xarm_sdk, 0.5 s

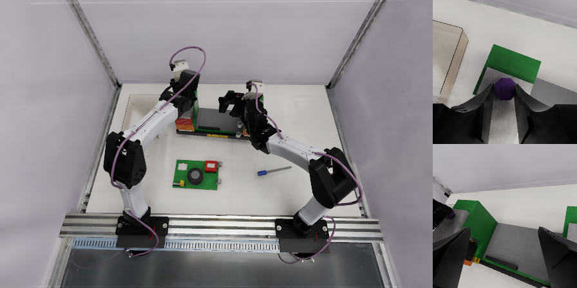R 439 -33 244, 94 32 -9, 27 -89 -37, 89. L 492 160 216, 85 22 -48, 27 -96 4, 26. Camera -173 12 956, 50 1 -87, 2 -100 -1
right.set_servo_cartesian([438.9, -33.0, 244.1, -103.7, -67.9, -58.5])
right.set_gripper_position(848)
left.set_servo_cartesian([491.5, 160.2, 216.2, 175.1, -60.9, 20.0])
left.set_gripper_position(250)

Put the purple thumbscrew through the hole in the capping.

right.set_gripper_position(850)
left.set_servo_cartesian([491.7, 159.7, 215.1, 176.2, -61.4, -0.2])
left.set_gripper_position(0)
